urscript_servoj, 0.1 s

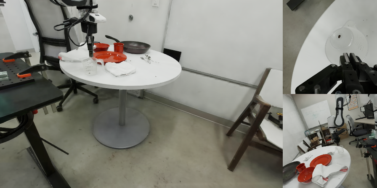R joints -25 19 11 -144 -11 163 33, 449 -92 111, -1 2 -100, 60 80 0, 7. Camera 16 -769 350, 69 50 -52, 63 -77 10
servoj([-0.4410, 0.3367, 0.1955, -2.5092, -0.1880, 2.8377, 0.5771])
rq_move(234)

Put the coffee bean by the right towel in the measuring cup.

servoj([-0.4190, 0.2976, 0.1850, -2.5561, -0.2138, 2.8598, 0.5883])
rq_move(255)
